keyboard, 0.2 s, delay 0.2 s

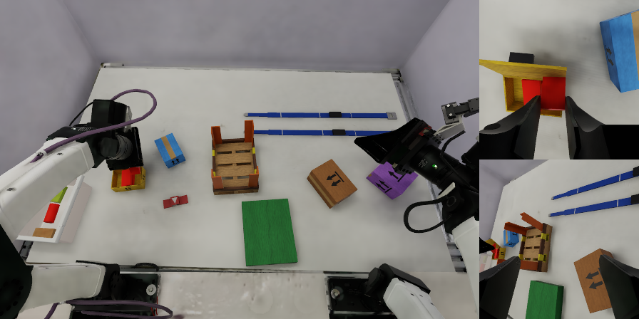R 295 490 286, -45 29 84, 74 65 17, 91. L -303 626 311, -16 88 44, 98 8 21, 26. Camera 706, -1 89 45, 100 1 0

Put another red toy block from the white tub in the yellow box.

L> a1 f5 s5 k1 e1 x11
